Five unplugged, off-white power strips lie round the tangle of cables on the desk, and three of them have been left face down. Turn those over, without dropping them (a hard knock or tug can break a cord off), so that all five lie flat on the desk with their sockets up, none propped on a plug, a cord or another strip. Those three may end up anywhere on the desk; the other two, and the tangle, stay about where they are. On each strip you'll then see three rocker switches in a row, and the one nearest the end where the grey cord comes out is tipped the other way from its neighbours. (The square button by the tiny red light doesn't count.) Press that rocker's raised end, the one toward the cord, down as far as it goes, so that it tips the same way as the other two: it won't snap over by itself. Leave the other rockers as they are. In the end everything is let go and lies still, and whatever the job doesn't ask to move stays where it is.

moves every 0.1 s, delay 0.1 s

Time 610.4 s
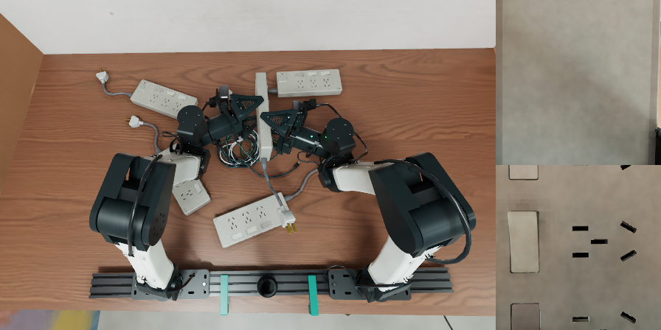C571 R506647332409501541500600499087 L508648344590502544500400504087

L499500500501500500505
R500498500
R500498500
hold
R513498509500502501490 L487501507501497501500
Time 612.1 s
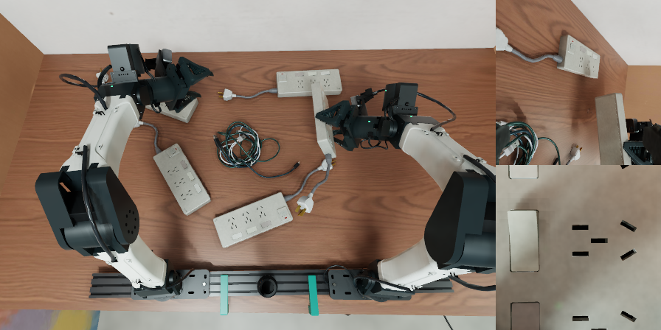C571 R550660336427557537553582479087 L467643361569553549554417513093

R552495510522489458490 L439534519498502539500
R552499508519490457490 L439534517497501539500
R552502507516491457490 L438536516495500539500
R552506506514492457490 L438539513493499538500
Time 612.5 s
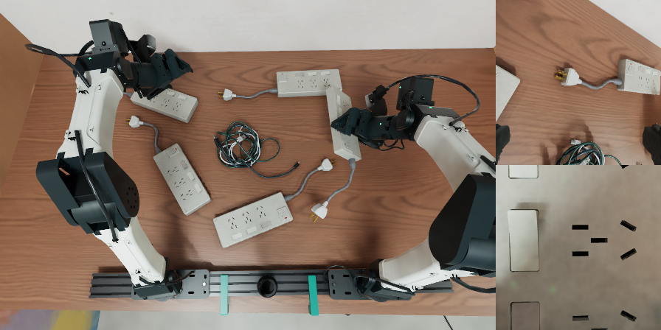C571 R565665335450578537582556493087 L449646369545573550581442511093

R552511503512493457490 L438542512491499538500
R549524499509494458490 L438546511490498538500
R546535494506496458490 L438549510489498538500
R535542494504497468490 L440555508488497537500
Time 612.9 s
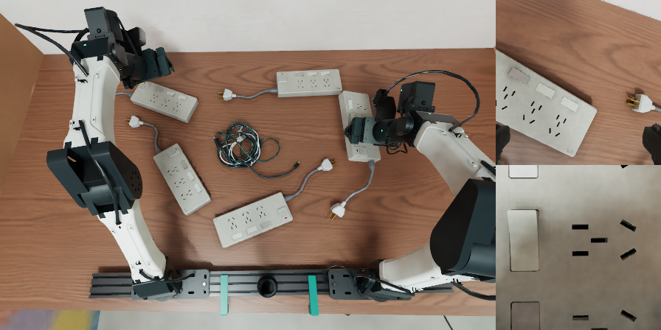C571 R579673335481589542598520502087 L433651377515584552596476513093

R525544495502498477490 L441559507487497536500
R514538498500498486490 L450563504487497528500
R507534496498498491490 L460564501488498521500
R503523498499498494490 L472557497489498513500
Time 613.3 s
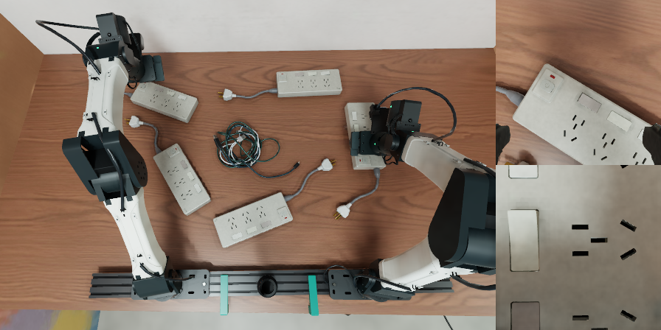C571 R586686333499590544600500502087 L419663384486586549599507515093

R501515501501498496490 L481550492489499507500
R501509502501498496490 L489542488489499503500
R501507501501498497490 L492536487490499501500
R501505501501498497490 L494532487491499501500
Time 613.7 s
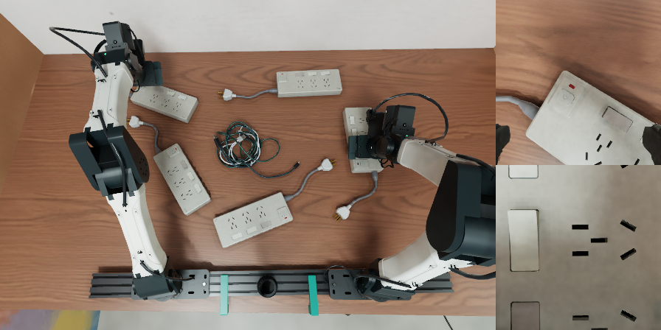C571 R586690333500590543600499502086 L414669386479585548598515516093

R501504501501498497490 L495531486490499501500
R501504501501498497490 L495532485489499500500
R501504501501498497490 L496533484489500500500
R501504500500498497490 L496528488492500500500
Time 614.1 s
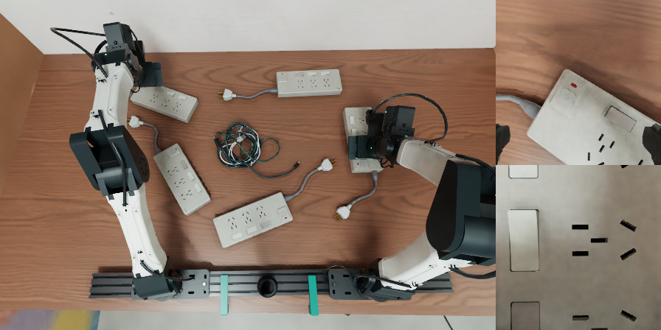C571 R586690333501590544600498503086 L413671385478586547597516516093

R500503500 L497518491494500500500
L499510494496500500500
L501505497
hold
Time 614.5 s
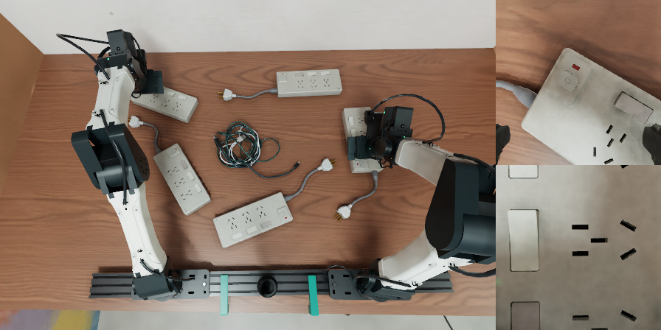C571 R586691333502590544600496505086 L412677383478588541597517515093

hold
hold
R500504498
R500506497498500500490
R500506497
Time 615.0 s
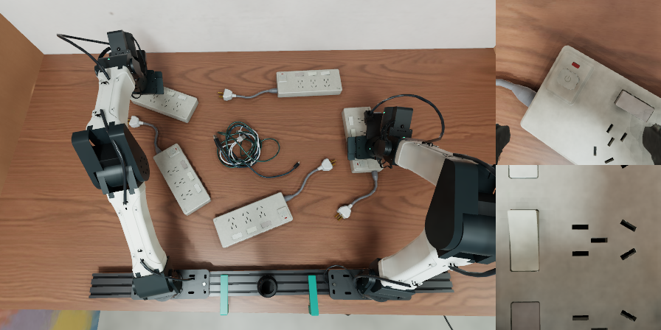C571 R587691334502589545600495505086 L412677382478589541597517515093

R500508496496500501490
R500500500500500500490
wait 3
R500501499500500500514 L494496508504499500500
R500501499500500500507 L487493515507499501500
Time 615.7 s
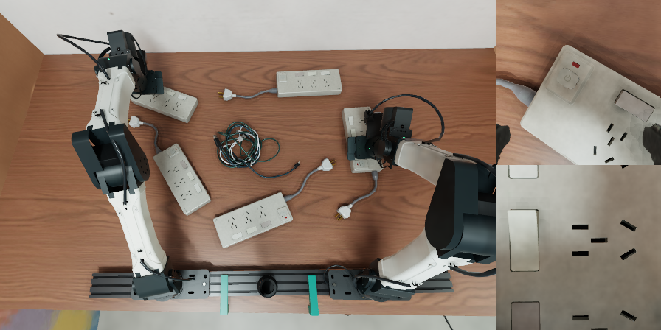C571 R587691334502589545600495505087 L412677382478589541597517515093

R500486503504500499505 L486498517509499501500
R499473506507500499500 L485502515509499501500
R500457510510500499500 L490508506505500500500
R500445514513500498500 L496518497499500499500
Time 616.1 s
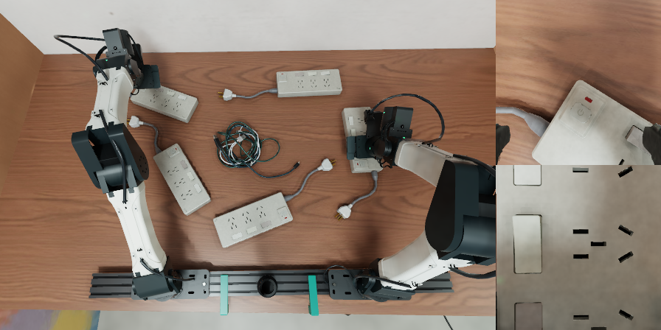C571 R586687335503587549600494505091 L408675389475583551597518519093

R507454505499502495500 L500517494497501499500
R513467496485504492500 L500511496
R518478497482506490500 L500508497
R519488501484506489500 L500508497
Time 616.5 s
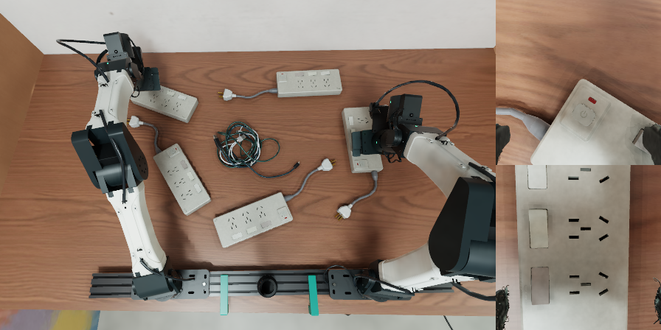C571 R588677332508593535599489504091 L408678388476584549597518518093

R514505499487504492500 L500507497
R509513500491503495500 L500507497
R506506503496503497500 L500505497
R503499505 L500501499
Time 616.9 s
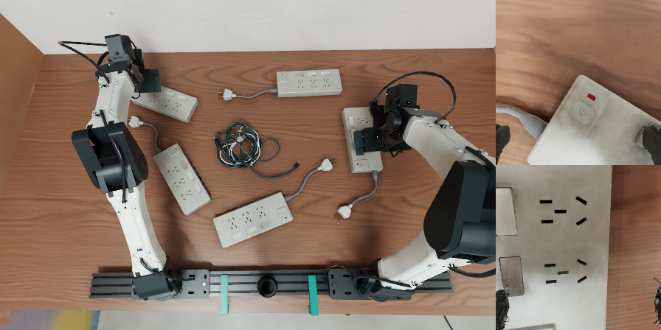C571 R591681329515596522599484504091 L408680388476584548597518518093

R502493507 L499499500
R502493507
R502493506
R502493506
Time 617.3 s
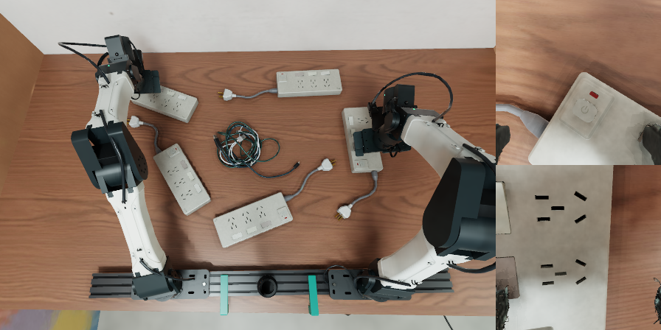C571 R591682330516596521598483504091 L408680387476584548597518518093

R501495505
R501498503
hold
hold
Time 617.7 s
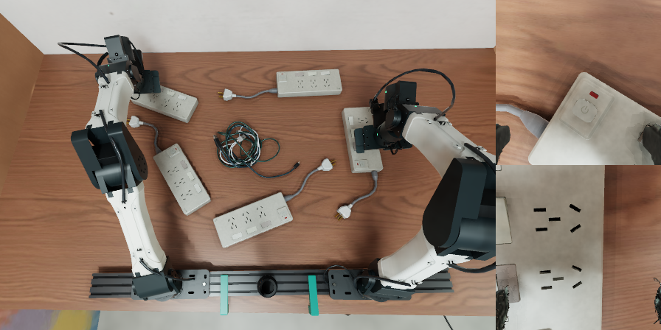C571 R592680331516596522598483503091 L408680387476584548597518517093

hold
hold
hold
R500502499 L500501500
R500504498499500501500 L500502500499500500500
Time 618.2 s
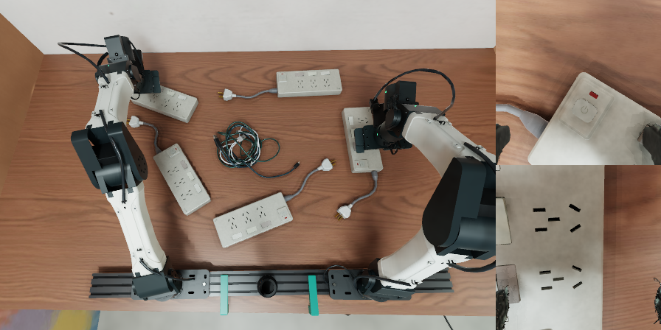C571 R592680331516596522598483502091 L408680387476584548597518517093

R500509497497500501500 L501507498
R500513496496500501500 L501511498497500499500
R500514493495500501500 L501520494495500499500
R499514491495500501500 L502528491493500499500
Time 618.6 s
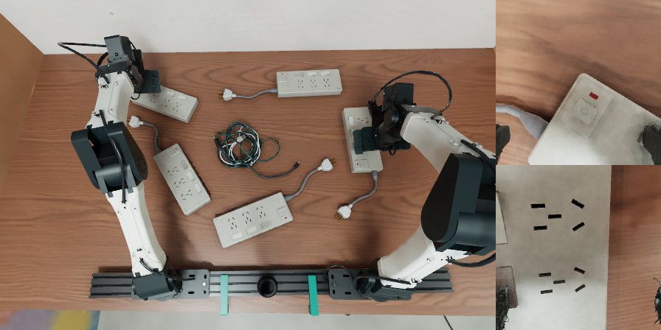C571 R592683330516597519599483503091 L408681387476585548597518517093

R499517488494500501500 L502533489491500498500
R499521485493500501500 L503538486490500498500
R499520485493500501500 L503537486490500498500
R499519484493500501500 L503535487491500498500
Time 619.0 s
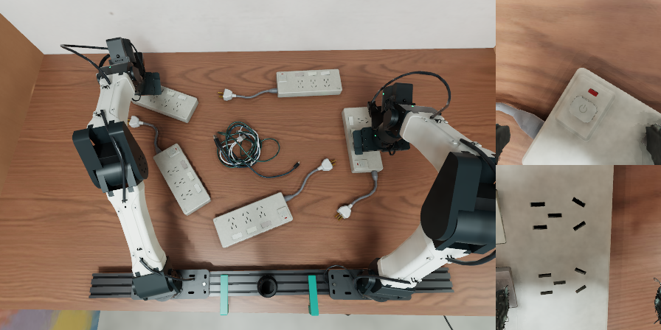C571 R592683330516597519599483503091 L408683387476585547597517517093

R499519485493500501500 L503535487491500498500
R499519485493500501500 L503535486491500498500
R499519485493500501500 L503535486491500498500
R499519485493500501500 L503535486490500498500
R499519485493500501500 L503534487491500499500
R499519485493500501500 L503533489492500499500
R500510489496500500500 L502518491495500500500
R500500493499500500500 L502504493497500500500
R500487497504500500500 L502487496501500501500
R501475502508500499500 L501469500505500502500
R501462506511500499500 L500450504507500502500
R501453509513500499500 L499430509510500503500
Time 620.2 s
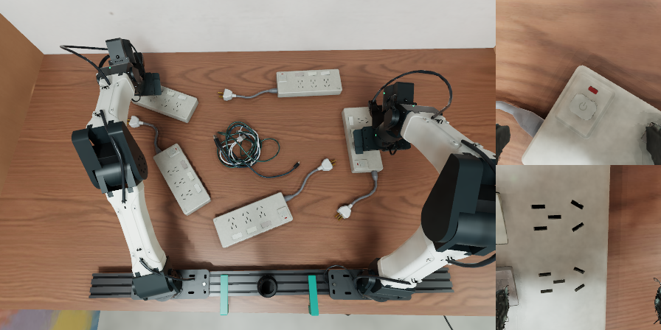C571 R592681331516596521598483502091 L408683386477586546597517517093

R498456500504500500500 L505426490507500502500
R496460492495500501500 L511425472504500502500
R494467489494500501500 L517445450500500501500
R493474489495499501500 L519466442499500501500
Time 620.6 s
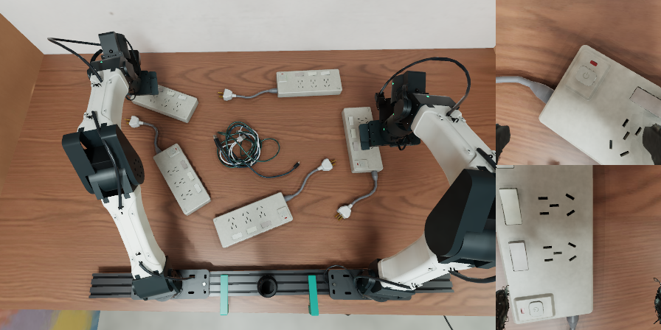C571 R591669328516597517599484503091 L410671376478588542597517516093

R493481489497499500500 L518484446499499500500
R495483492499499500500 L517491453499499500500
R497485497 L514486468501500501500
R498486500504500500500 L512479479504500501500
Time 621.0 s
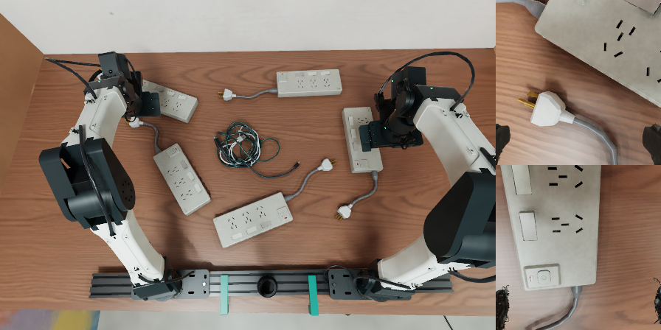C571 R589667325515598509599485505091 L414674358479591535598516515093

R499487502504500499500 L508473493506499502500
R499487502504500499500 L505473500507499502500
R499487502504500500500 L504475504507499502500
R499488501504500500500 L503476504506499502500
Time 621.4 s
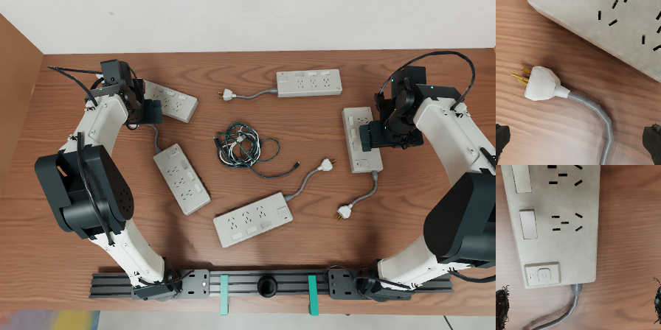C571 R589666325515598509599485504091 L416674354480592534598516514093

R499489501504499500500 L503475504506499502500
R499492501 L503475505507499502500
R499498500 L502478504506499502500
R499501499 L501486502503499502500
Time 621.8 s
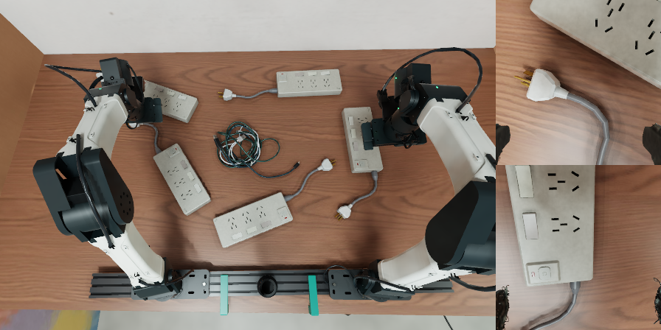C571 R589663325515598513599484504091 L417669355479590539597516515093

R499502499 L499497500
R499502499 L499502500
R499502499 L499502500
R499502499 L500502500
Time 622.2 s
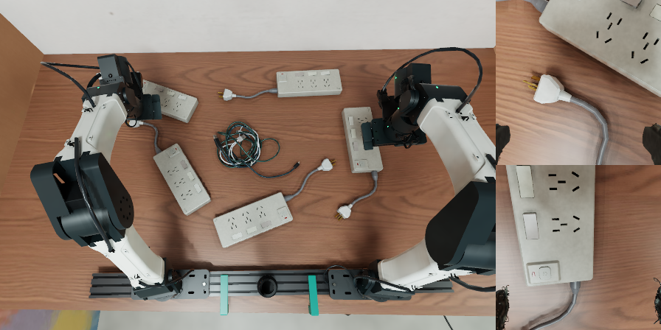C571 R589663325515598513599484504091 L417667355477589540597517516093

R499502498 L500502500
R499502499
R499502498
R499502498
R499502498
R499502498
R500502498
R500502498
R500502498
hold
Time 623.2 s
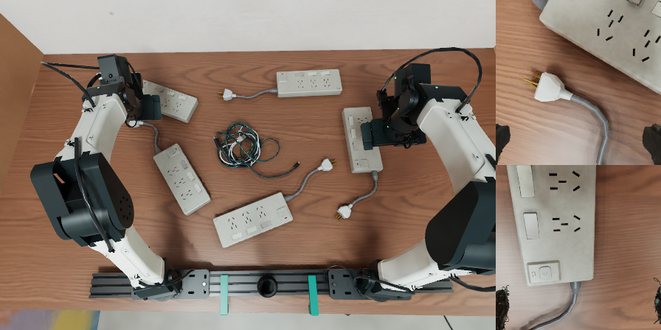C571 R589663325515598513599484504091 L417668355477589539597517516093

hold
hold
L500502500
L500502500
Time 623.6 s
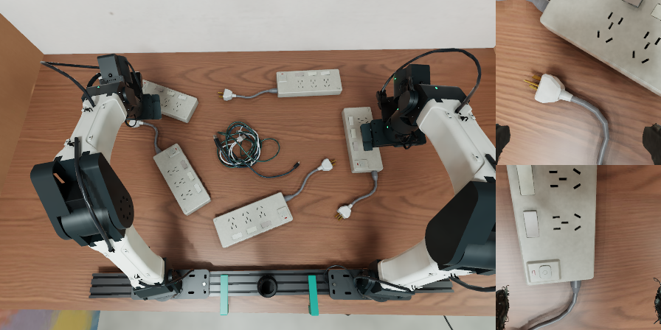C571 R589664325515598512599484504091 L417667355477589539597517516093

hold
hold
hold
hold
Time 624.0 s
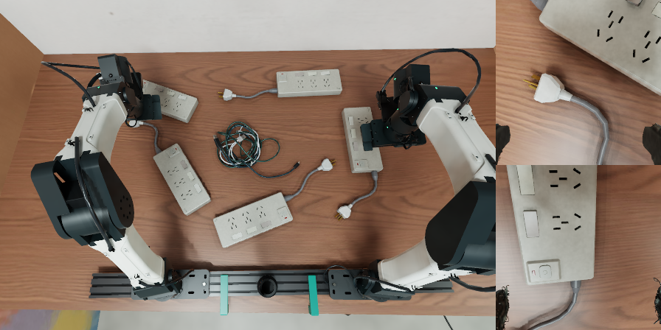C571 R589664324515598512599484504091 L417668355477589539597517516093

hold
hold
hold
hold
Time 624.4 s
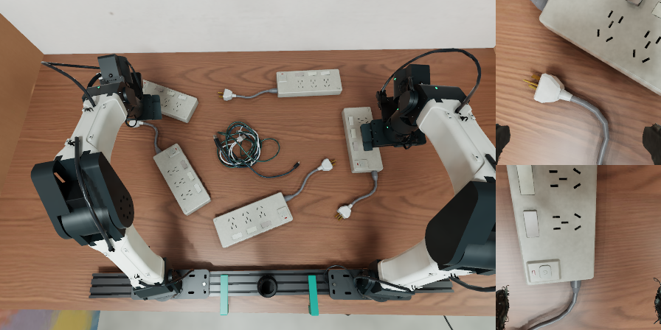C571 R589664324515598512599484504091 L417668355477589539597517516093

hold
hold
hold
hold
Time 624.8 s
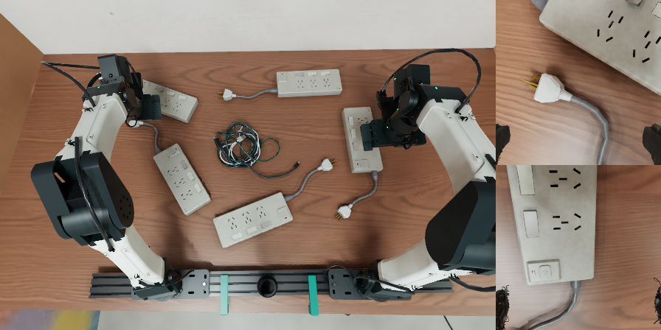C571 R589664324515598512599484504091 L417668355477589539597517516093

done
